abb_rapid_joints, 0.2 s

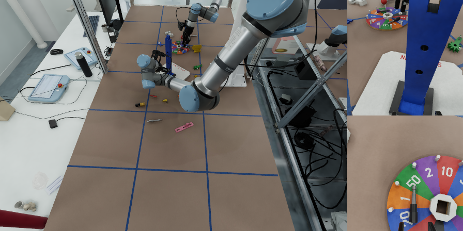R joints 23 -92 117 -64 92 58, 344 -318 65, 25 8 -96, 29 -96 0, 36. L joints -46 -133 -61 -156 -153 25, 493 95 119, -32 -60 -74, -91 42 5, 52. Camera 383 1114 1006, 2 -57 -82, -100 -4 0
T_ROB_R: MoveAbsJ [22.8,-92.0,117.0,-64.3,92.5,57.8], vmax, fine, tool0;
T_ROB_R: g_MoveTo 35.5;
T_ROB_L: MoveAbsJ [-45.9,-133.0,-60.7,-156.3,-152.6,24.9], vmax, fine, tool0;
T_ROB_L: g_MoveTo 52.3;

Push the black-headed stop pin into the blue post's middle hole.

T_ROB_R: MoveAbsJ [22.5,-90.1,113.5,-63.1,91.9,60.0], vmax, fine, tool0;
T_ROB_R: g_MoveTo 35.0;
T_ROB_L: g_MoveTo 52.2;
